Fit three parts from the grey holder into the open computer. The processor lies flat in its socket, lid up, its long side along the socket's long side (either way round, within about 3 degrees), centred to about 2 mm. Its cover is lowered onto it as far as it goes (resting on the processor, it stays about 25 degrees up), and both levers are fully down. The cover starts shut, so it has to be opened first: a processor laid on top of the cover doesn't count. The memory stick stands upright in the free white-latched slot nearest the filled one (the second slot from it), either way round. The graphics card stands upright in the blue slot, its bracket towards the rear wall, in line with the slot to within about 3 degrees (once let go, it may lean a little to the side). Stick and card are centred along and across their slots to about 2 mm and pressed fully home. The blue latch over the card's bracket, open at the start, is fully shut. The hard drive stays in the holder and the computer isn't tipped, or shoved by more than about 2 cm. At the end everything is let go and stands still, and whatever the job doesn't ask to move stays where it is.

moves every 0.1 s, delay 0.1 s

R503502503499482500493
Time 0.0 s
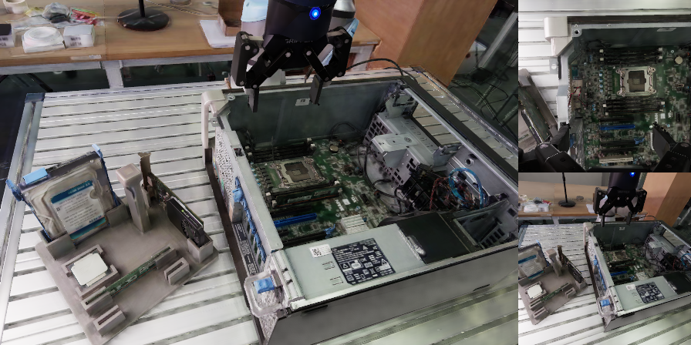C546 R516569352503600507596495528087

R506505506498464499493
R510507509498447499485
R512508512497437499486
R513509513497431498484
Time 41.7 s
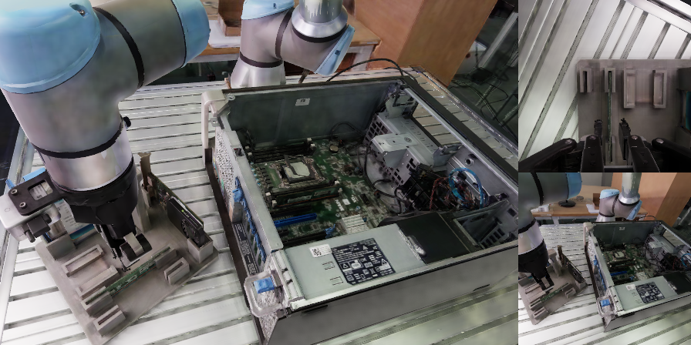C546 R465607309500600500429500570021

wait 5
R500511501
R501522501
R501536501
R501547502
R501543501
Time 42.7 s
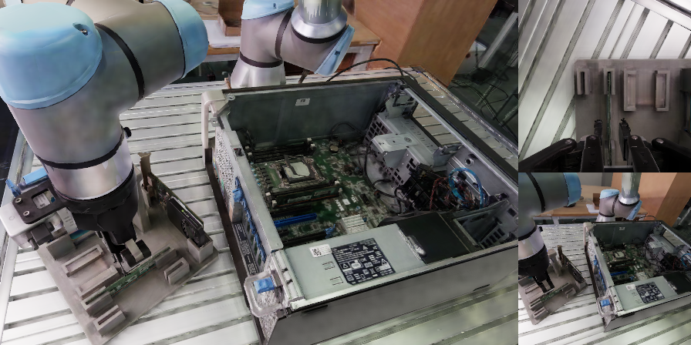C546 R465611310500600500429501571021

R501536501
R501524501
R501515501
R501509501501500500479
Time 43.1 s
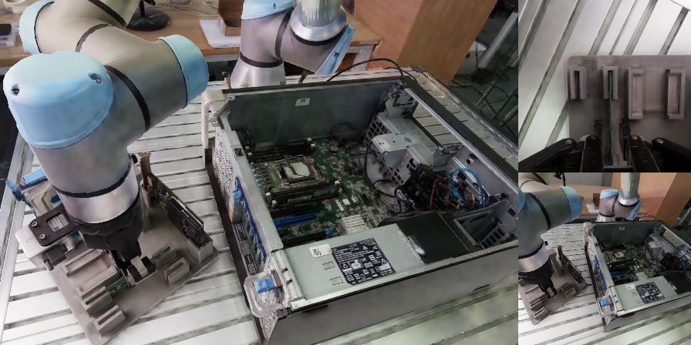C546 R465620310500600500429501571021

R501505501501500500479
R501503501501500500479
hold
R501500500500500500494
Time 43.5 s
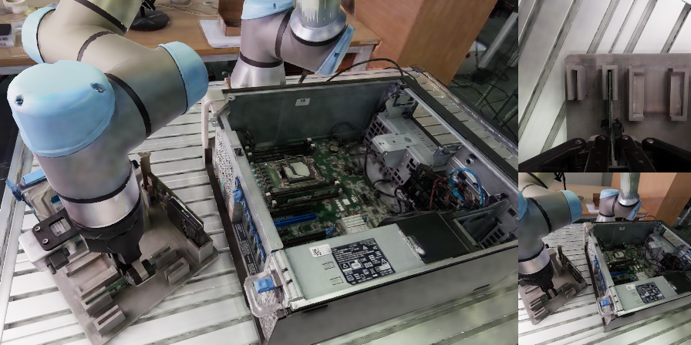C546 R465622310500600500429500571004

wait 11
R499484500
R499468500
R499442500
R499421499
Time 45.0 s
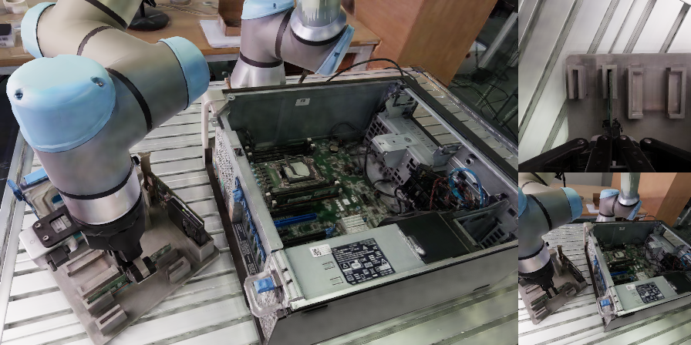C546 R466619310501600500429500571002

R499406499
R499397500
R503396502
R506398504
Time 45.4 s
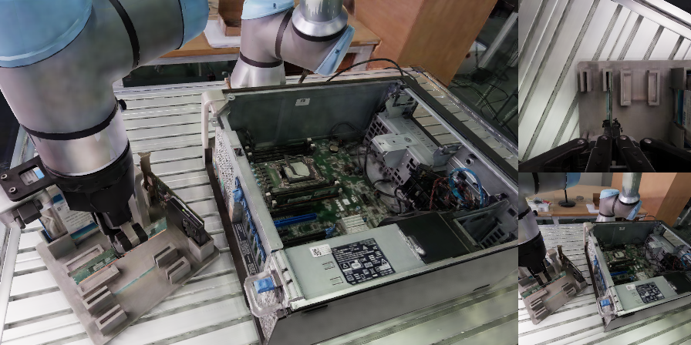C546 R465599310501600500429500571002

R518411512500502501497
R529423519500505501497
R547443530500509501497
R561460539500512501497
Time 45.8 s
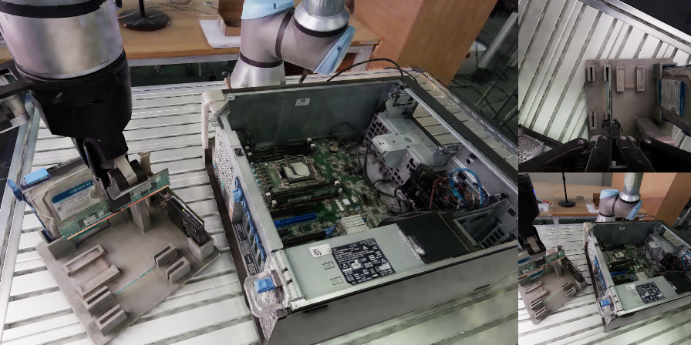C546 R469577312500600500430500572003

R575476548500515500497
R584487555500517500497
R589494558500517500497
R592497560500518500497
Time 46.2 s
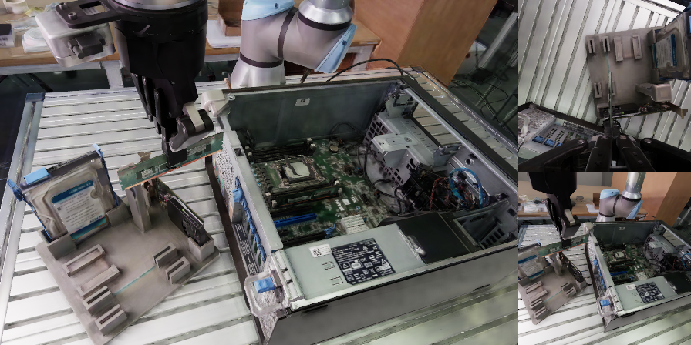C546 R485569324500600500439500579003

R594499561500518500497
R594500561500518501497
R593503560500518501497
R591506559500518501497
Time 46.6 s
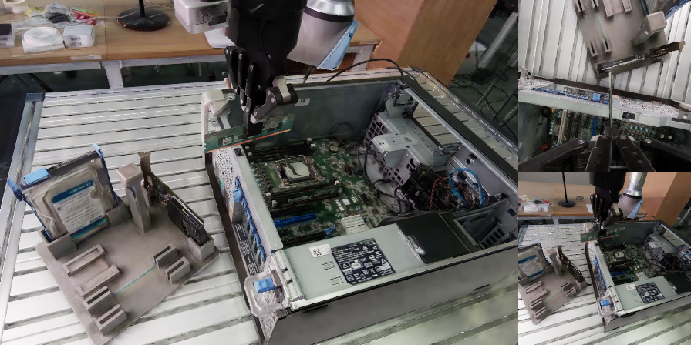C546 R508568339500600500452500588003

R579517553500516501497
R568527546500514500497
R551542535500510500497
R538554526500507500497
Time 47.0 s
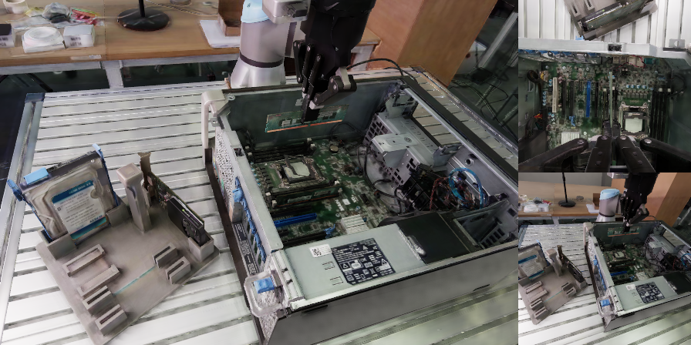C546 R527572352500600500464500593003

R524567516500504500497
R514577509
R507585505
R504589503
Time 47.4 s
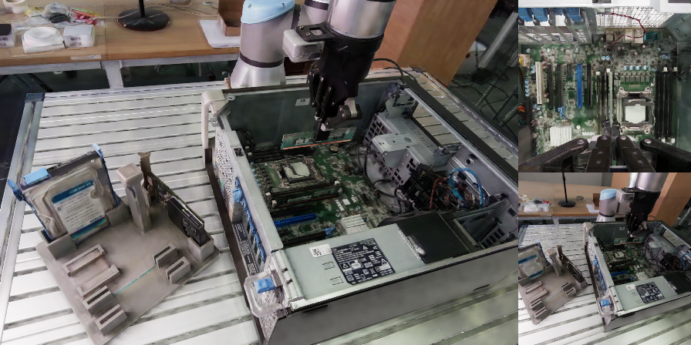C546 R534587357500600500468500595003

R502575502
R501560502
R500541501
R500527501
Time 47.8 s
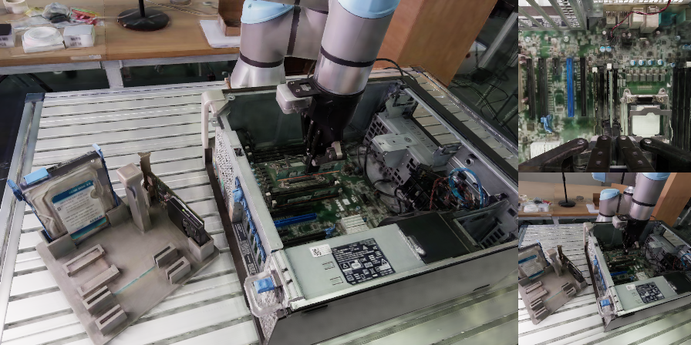C546 R535605358500600500469500595003

R500516500
R500509500
R500505500
R500503500
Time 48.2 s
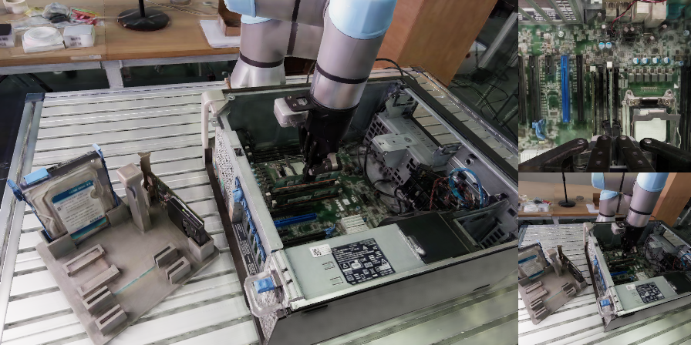C546 R535610358500600500469500595003

hold
hold
hold
hold
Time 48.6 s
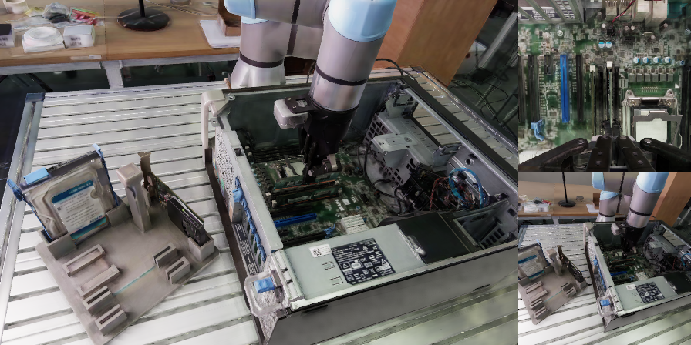C546 R535611358500600500469500595003

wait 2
R499500499
R498501499
R497502499
R497502499
R497503499
R497503499
R498503500
R499503500
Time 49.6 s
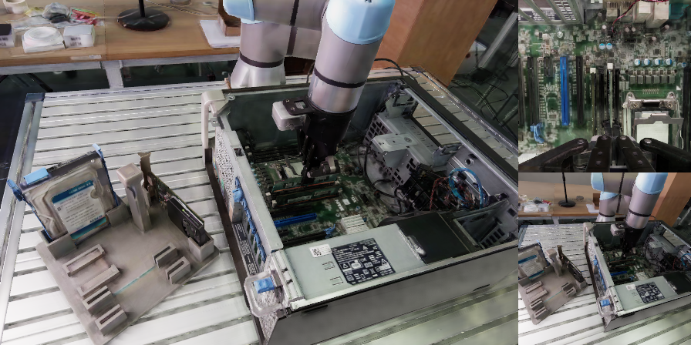C546 R534612358500600500469500595003

R499504500
R499504500
R499504500
R499504500
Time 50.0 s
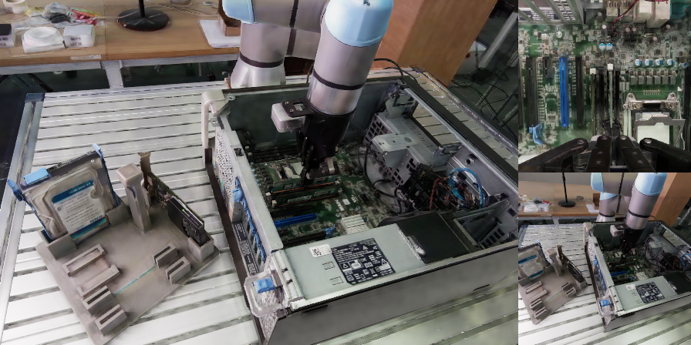C546 R534612358500600500469500595003

R499504500
R500503500
R500502500
hold
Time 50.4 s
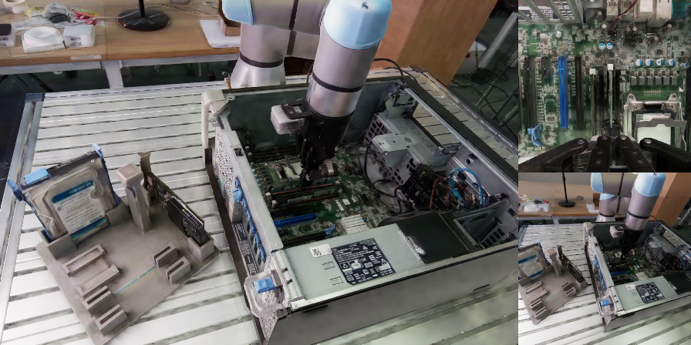C546 R534613358500600500469500595003

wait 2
R500501500
R500502501
R500503501
R500503501
R500503500
R500503500
